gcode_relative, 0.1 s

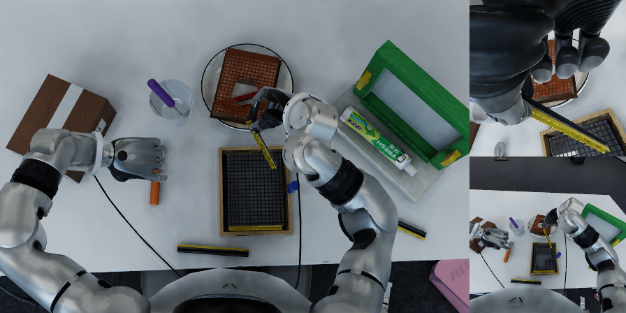R 327 -25 149, -31 67 -67, -90 2 43, 13, tips 8 -79 134, 6 -105 133, 13 -74 87, 27 -78 83, 40 -81 75. L 254 161 59, 0 1 -100, 1 -100 -1, 29, tips -4 74 134, -6 117 133, 5 79 82, 19 82 79, 34 82 75. Camera 61 -6 947, 25 1 -97, 4 -100 0

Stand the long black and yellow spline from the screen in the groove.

T1 G91 G1 X-6.7 Y6.3 Z-7.8 A1.3 B7.0 C-2.7 S0.0
T2 G91 G1 X0.0 Y0.0 Z0.0 A0.0 B0.0 C0.0 S34.0
